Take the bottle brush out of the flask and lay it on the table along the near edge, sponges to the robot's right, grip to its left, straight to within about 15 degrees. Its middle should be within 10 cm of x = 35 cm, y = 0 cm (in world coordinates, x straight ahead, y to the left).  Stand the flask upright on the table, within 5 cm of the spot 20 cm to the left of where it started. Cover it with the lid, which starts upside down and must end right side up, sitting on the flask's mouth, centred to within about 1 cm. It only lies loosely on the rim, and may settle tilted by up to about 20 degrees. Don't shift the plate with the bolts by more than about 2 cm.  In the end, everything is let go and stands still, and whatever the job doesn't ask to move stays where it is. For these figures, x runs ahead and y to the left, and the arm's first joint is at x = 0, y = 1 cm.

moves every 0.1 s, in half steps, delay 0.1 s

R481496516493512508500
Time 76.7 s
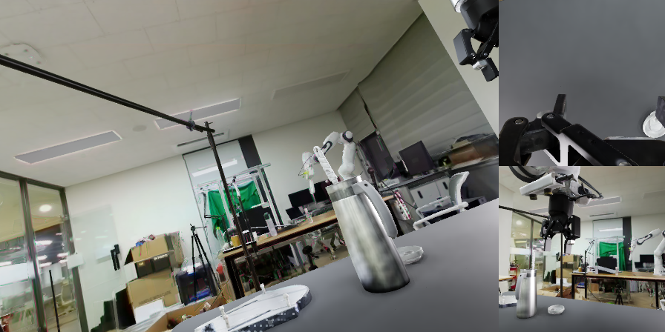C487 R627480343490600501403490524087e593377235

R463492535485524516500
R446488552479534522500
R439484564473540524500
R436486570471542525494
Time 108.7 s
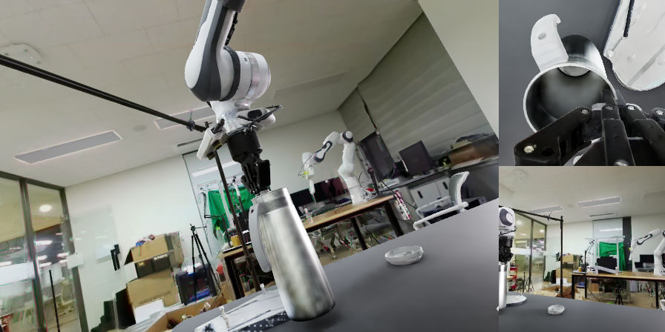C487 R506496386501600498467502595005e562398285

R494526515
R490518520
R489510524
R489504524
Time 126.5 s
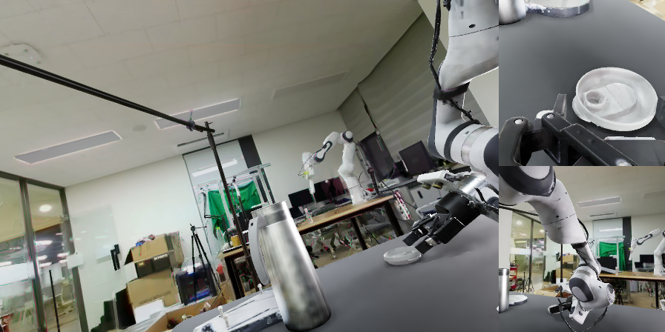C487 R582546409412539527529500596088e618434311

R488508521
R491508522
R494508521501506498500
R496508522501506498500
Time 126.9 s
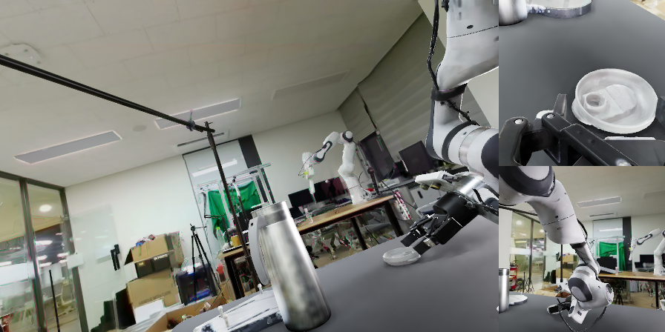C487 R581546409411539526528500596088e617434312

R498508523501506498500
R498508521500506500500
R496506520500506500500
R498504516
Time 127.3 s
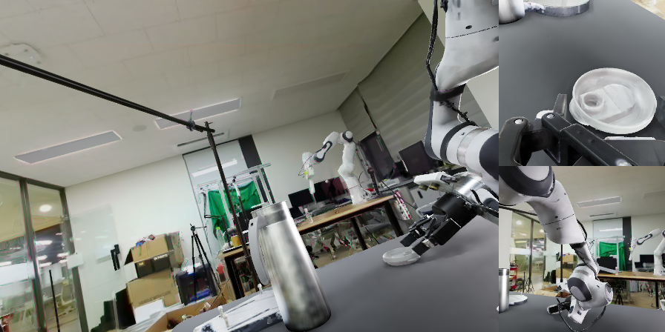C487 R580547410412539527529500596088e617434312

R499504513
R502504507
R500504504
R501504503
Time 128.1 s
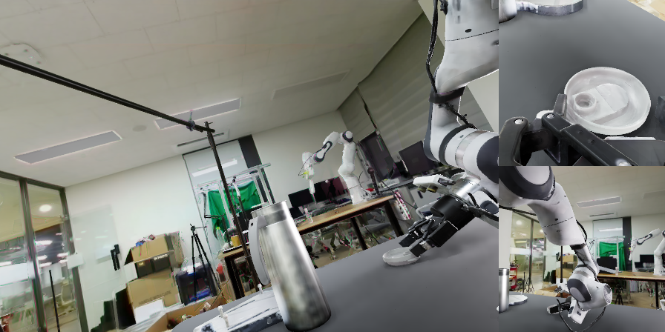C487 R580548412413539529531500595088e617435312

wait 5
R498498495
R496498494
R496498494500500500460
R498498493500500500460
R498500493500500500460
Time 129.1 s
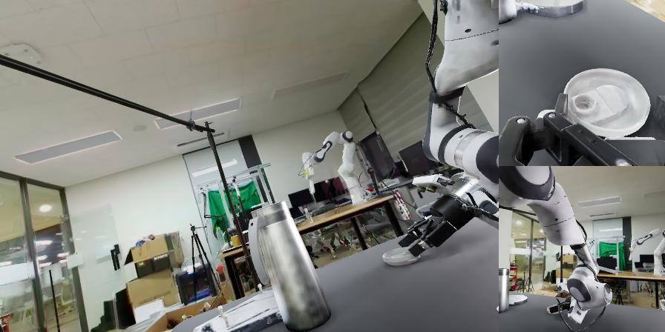C487 R580548412412539529531500595083e617435312

R500500494500500500460
R500500494500500500460
R500500494500500500460
R500500494
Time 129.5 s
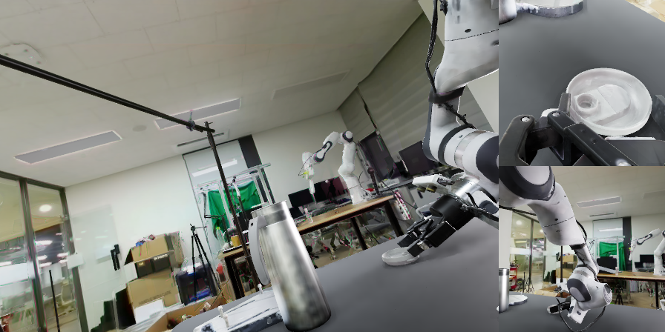C487 R580548412412539529531500595081e617435312

R500500494
R500500494
R500500494
R500500494
R500500494
R500500496
hold
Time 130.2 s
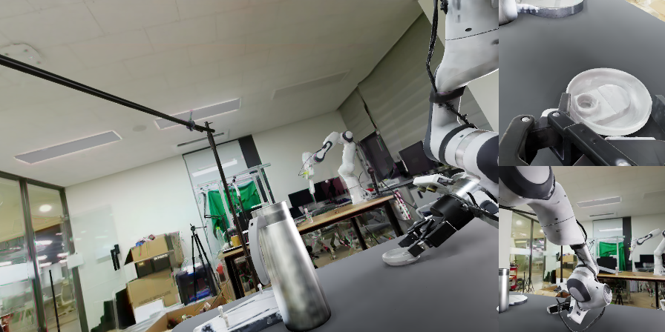C487 R580547412412539529531500595081e617435312

hold
hold
hold
hold
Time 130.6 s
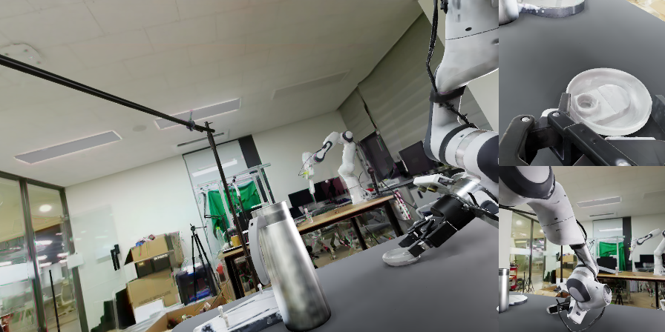C487 R580548411412539529531500595081e617435312

R493458497501498503490
R484416492500496506490
R461384478502490518490
R443362465502486527490
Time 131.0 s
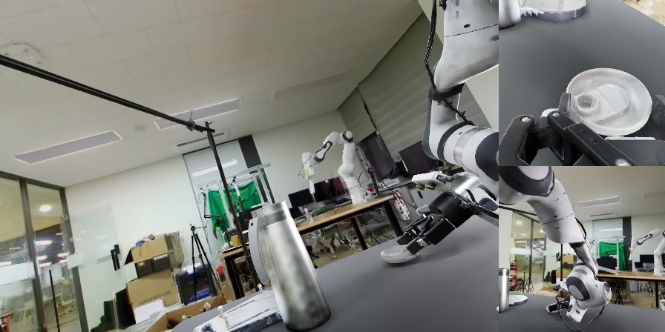C487 R578544411412538528530500595081e617432311

R426362452501482537490
R417370442499480540490
R412378438498480544490
R412382440500480545490
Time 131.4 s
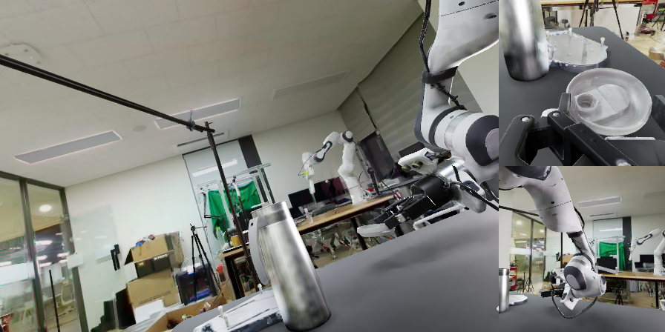C487 R567525404404522520520501598081e617425308

R413380443499480547490
R416378446502480546490
R417378448502480546490
R419378449503480546490
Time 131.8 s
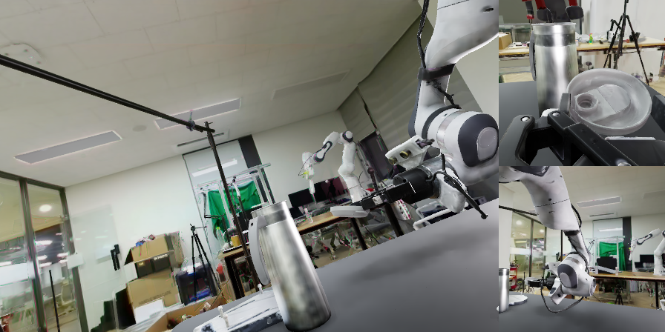C487 R552509395400500508508504600081e618422306

R419378449504480545490
R421378450504480545490
R450410468547498533490
R478444485590516522490
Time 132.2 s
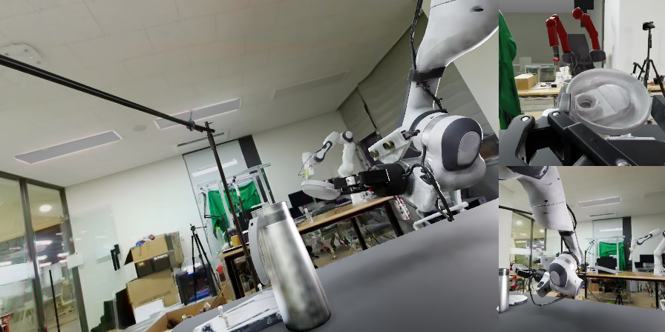C487 R538493386402478497496501600081e617421306

R503468497620532517490
R516478504633538515490
R519480507641540514490
R515484506643540513490
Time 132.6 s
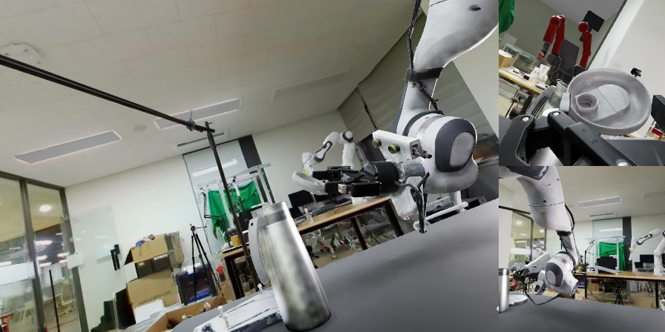C487 R535489385403474496511445583081e618421306

R510486506644538511490
R507490505646538512490
R507494505646538510490
R508496507646540510490
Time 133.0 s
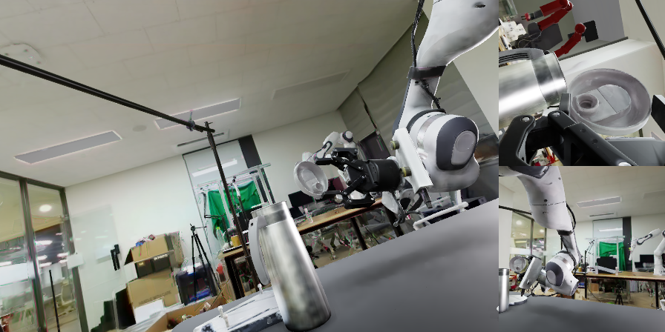C487 R536488384404473496525406521081e619421305

R509500510646540510490
R508500512647540508490
R508500514647540508490
R508500514647542508490
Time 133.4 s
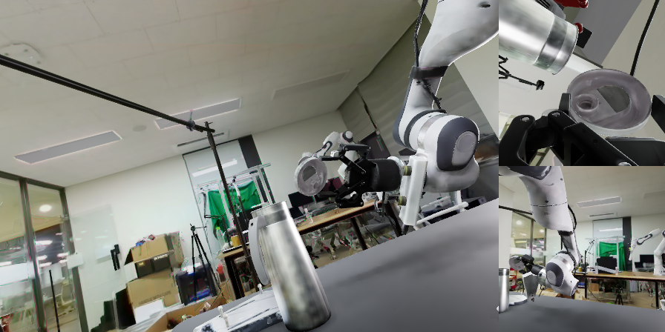C487 R536487383404473496525420446081e621422305

R507500516647542508490
R508500514647542508490
R483500511604526513490
R461500506563512516490
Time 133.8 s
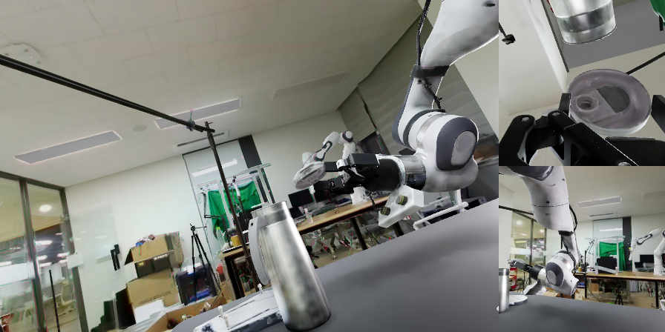C487 R536487384404472496511478403081e623423304

R448502508530502516490
R459506512517498511490
R466506517512498509490
R472504521508498507490
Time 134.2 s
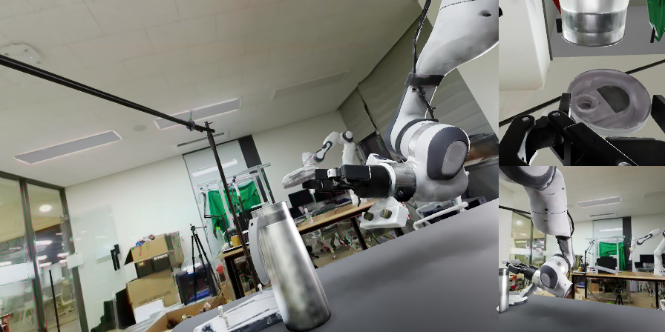C487 R528487381406467493509496401081e622426306

R476502523508498507490
R478502524506498507490
R482502523506500507490
R484502524506500507490
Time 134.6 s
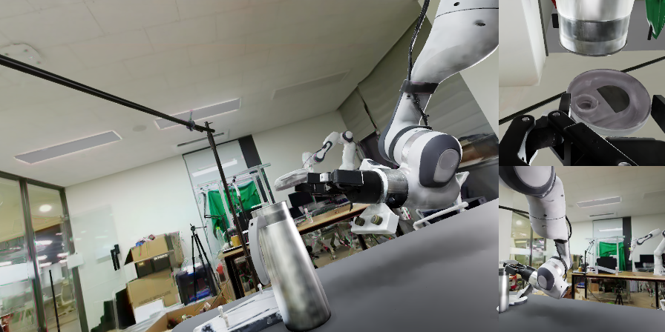C487 R524487380407464491511497401081e621429308

R487502523506500507490
R486502525506500507490
R488500525506500507490
R492500525504500506490
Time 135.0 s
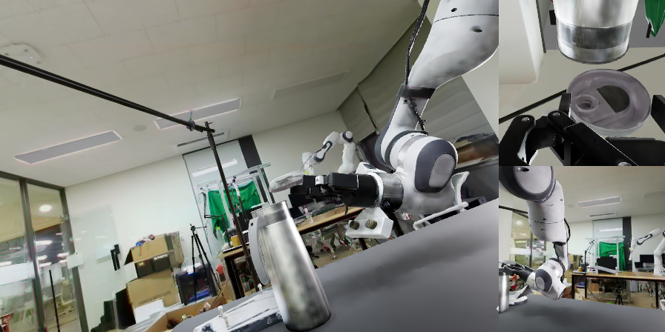C487 R521488380408463490512498401081e620431309

R499500525505500504490
R503500525
R505498526
R506498524
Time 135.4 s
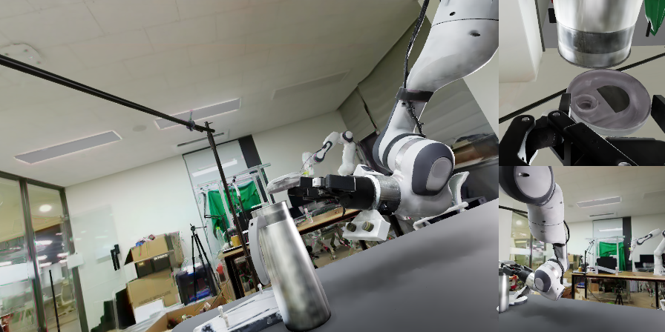C487 R520488380408462489512498401081e620432310

R504498519
R502498511
R500500504
R503498499
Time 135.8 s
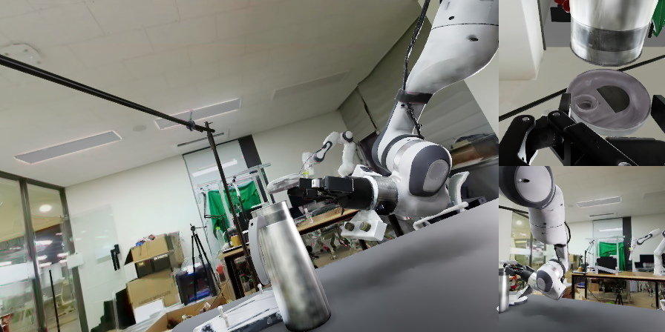C487 R520488383408461490511500401081e620434311

R502498494
R504498495
R504498495
R503500497
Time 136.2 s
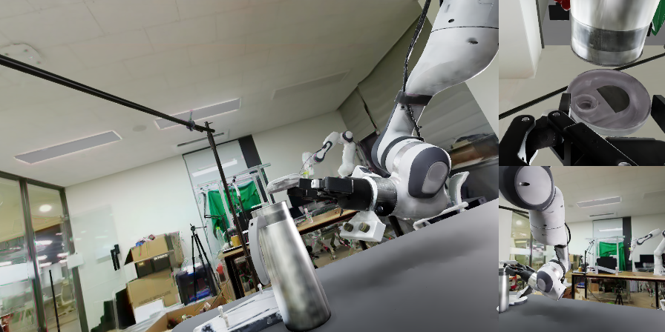C487 R520488383409461489512501401081e619434311

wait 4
R480506496
R459512495
R457512494
R448516497
R446518501
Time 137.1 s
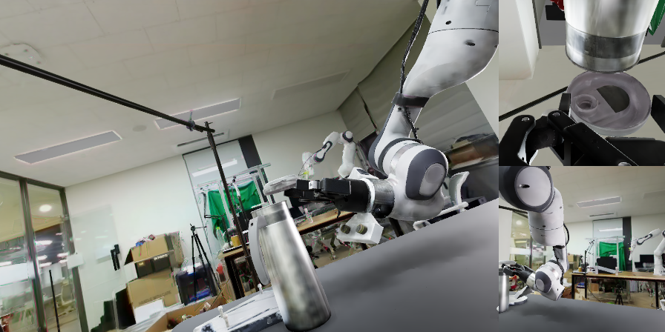C487 R517488382409460487514500401080e618435312

R450518506501506498490
R455516510501508498490
R464512514503508499490
R468510516502510501490
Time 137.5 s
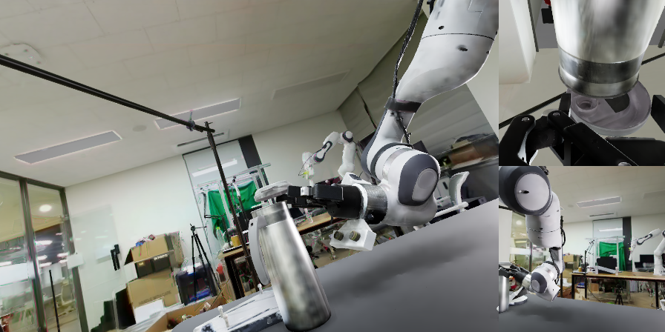C487 R512490380409461486516499401080e616436313

R470510516502510501490
R474510518502510501490
R478512517502510501490
R481516516503508499490
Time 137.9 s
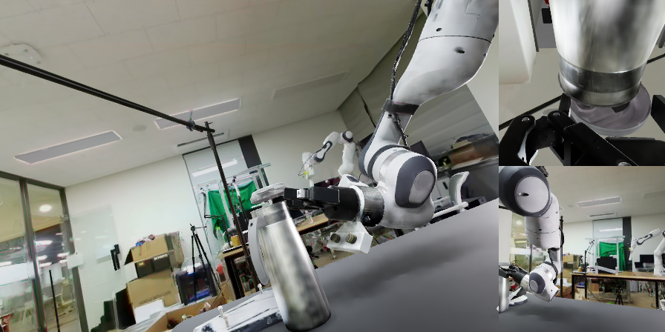C487 R510490380409461486516499401080e615436313

R481518516501508498490
R481522516501508498490e502520505
R482524514501508498490e504522506
R482524514501508498490
R485524511501508498490
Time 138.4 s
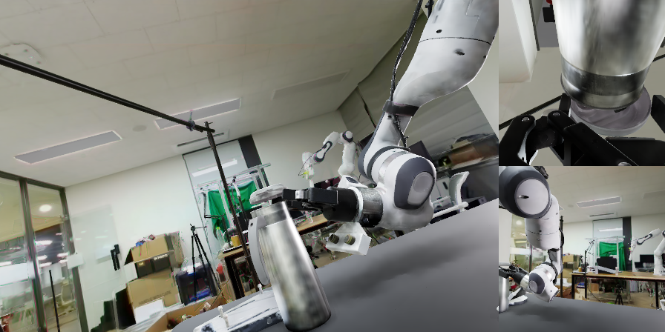C487 R509491380409460486515499401080e615437313

R487524512501508496490
R488520508503506497490
R488514508503506497490
R490510509504506500490
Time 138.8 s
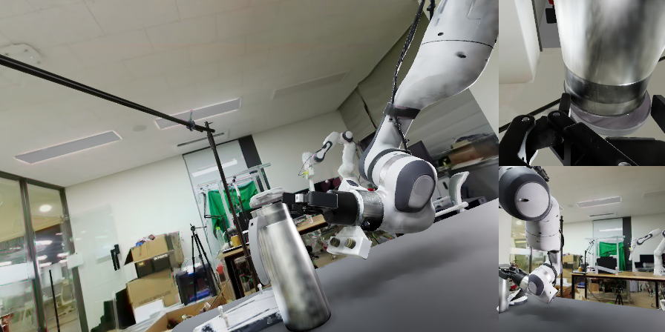C487 R509493381409461488514498401080e615438314

R492506505
R496504505
hold
hold
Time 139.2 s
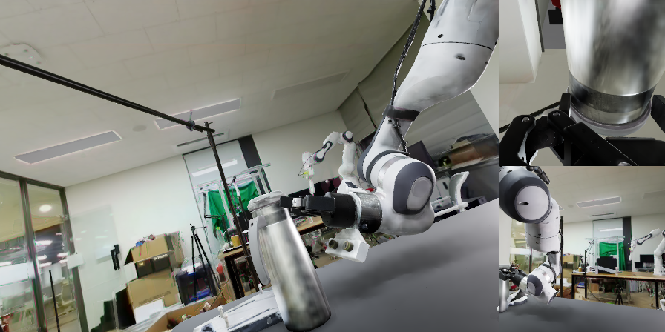C487 R507494382409461489512500401080e616439314

hold
hold
hold
hold
R500498500498500499514
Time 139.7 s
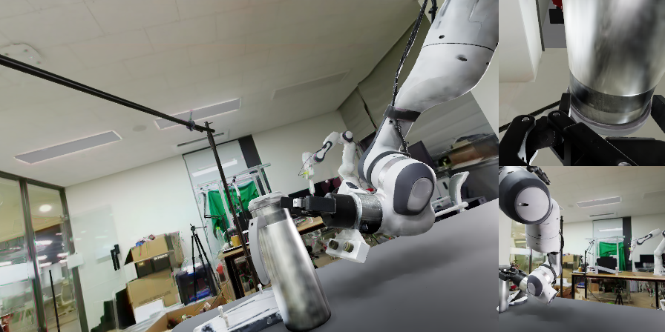C487 R508494382409461489511500401080e616440314

R500500500498498499507
R500500500498498499507
hold
hold
